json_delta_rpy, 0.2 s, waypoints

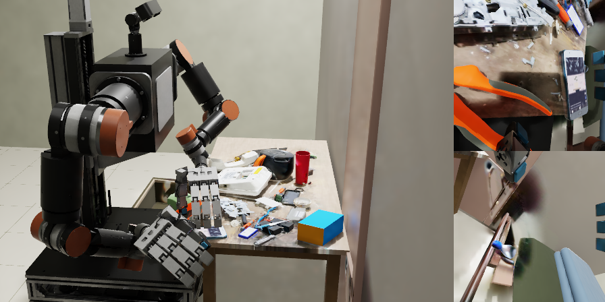R 278 -479 112, 75 1 -66, -2 100 -1, 141, tips -101 -35 149, -163 -200 128, -135 -219 124, -106 -237 123. L 189 -75 24, 3 -10 -99, 67 -74 9, 139, tips -105 38 147, -154 200 130, -124 217 129, -92 230 130. Camera 477 -1714 864, -10 93 -34, 99 10 0

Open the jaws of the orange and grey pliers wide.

{"right": {"position": {"x": 0.1, "y": 0.2, "z": -0.1}, "thumb": {"thumb_x": -0.4, "thumb_y": 0.1, "thumb_z": 0.0}, "index": {"index_x": 0.3, "index_y": 0.4, "index_z": 0.3}, "middle": {"middle_x": -0.2, "middle_y": -0.2, "middle_z": -0.2}, "ring": {"ring_x": 0.3, "ring_y": 0.4, "ring_z": 0.3}}, "left": {"position": {"x": 2.1, "y": 0.3, "z": -0.3}, "rotation": {"roll": 0.1, "pitch": 0.1, "yaw": 0.0}, "grip": 0.98, "thumb": {"thumb_x": -0.8, "thumb_y": 0.0, "thumb_z": 0.0}, "index": {"index_x": 0.5, "index_y": -0.7, "index_z": 0.4}, "middle": {"middle_x": 0.2, "middle_y": -0.3, "middle_z": 0.2}}}
